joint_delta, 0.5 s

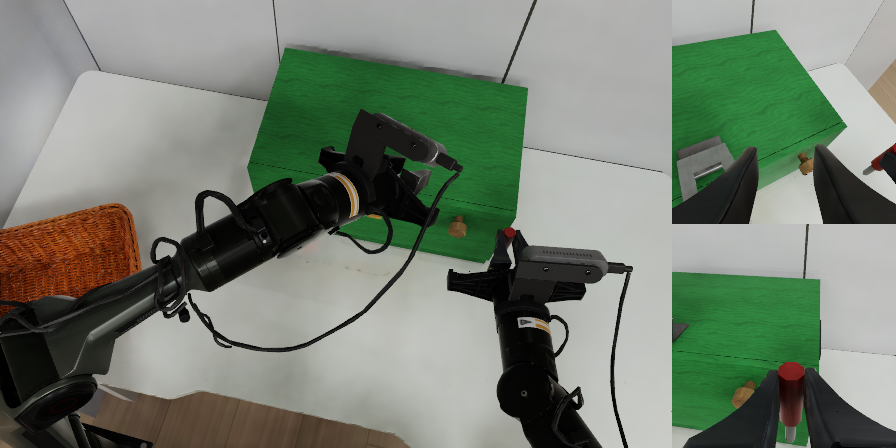R joints 27 69 -34 55 -23 -48, 362 -208 275, 95 11 -29, 12 -99 0, 15. L joints -46 102 -98 17 34 -31, 397 -64 346, 66 -52 -54, -49 -84 21, 33. Camera 12 -48 990, 42 8 -91, 20 -98 0

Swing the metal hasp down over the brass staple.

R500500500500500500485 L467598336654724363501
